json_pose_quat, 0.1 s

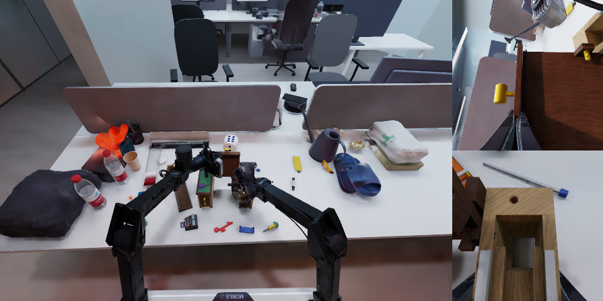R 458 -80 109, 66 -3 -75, -3 -100 0, 62. L 525 40 235, 58 -79 -20, -31 1 -95, 6. Camera -57 29 865, 69 -2 -72, -2 -100 1
{"right": {"position": [0.458, -0.080, 0.109], "rotation": [0.008, 0.936, -0.015, 0.351], "gripper": 0.062}, "left": {"position": [0.525, 0.040, 0.235], "rotation": [0.122, -0.328, 0.701, -0.621], "gripper": 0.006}}

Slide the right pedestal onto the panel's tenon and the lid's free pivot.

{"right": {"position": [0.458, -0.082, 0.108], "rotation": [0.010, 0.936, -0.018, 0.351], "gripper": 0.027}, "left": {"position": [0.528, 0.041, 0.233], "rotation": [0.110, -0.339, 0.705, -0.613], "gripper": 0.000}}
